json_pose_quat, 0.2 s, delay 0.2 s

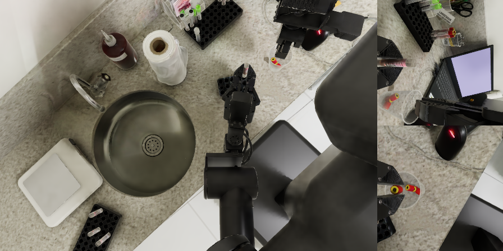R 270 -194 111, 2 0 -100, -51 86 -1, 15. L 302 -91 91, 56 -75 -34, -80 -60 0, 12. Camera 139 145 873, 20 -1 -98, -67 -73 -13
{"right": {"position": [0.270, -0.194, 0.111], "rotation": [0.010, -0.263, 0.965, 0.000], "gripper": 0.015}, "left": {"position": [0.302, -0.091, 0.091], "rotation": [0.256, 0.733, -0.367, 0.513], "gripper": 0.012}}

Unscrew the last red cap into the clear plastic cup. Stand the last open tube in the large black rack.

{"right": {"position": [0.265, -0.196, 0.077], "rotation": [0.000, -0.257, 0.966, 0.002], "gripper": 0.010}, "left": {"rotation": [0.256, 0.733, -0.366, 0.514], "gripper": 0.000}}
